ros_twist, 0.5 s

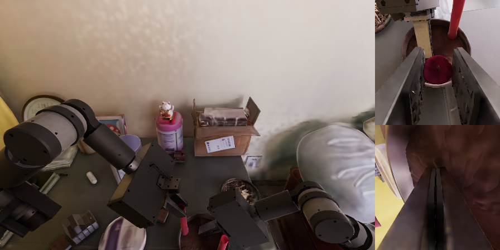R 368 -50 56, 3 76 -65, -28 -62 -73, 0. L 357 15 198, -10 -59 -80, -99 16 0, 17. Base. Camera 145 0 583, 83 0 -56, 0 -100 0

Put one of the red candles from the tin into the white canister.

right_twist: {linear: {x: 0.001, y: -0.001, z: -0.001}, angular: {x: 0.00, y: 0.00, z: 0.00}}
right_gripper: {position: 0.000}
left_twist: {linear: {x: 0.014, y: 0.012, z: 0.038}, angular: {x: -0.01, y: 0.00, z: 0.00}}
left_gripper: {position: 0.010}
cmd_vel: {linear: {x: 0.000, y: 0.000}, angular: {z: 0.000}}
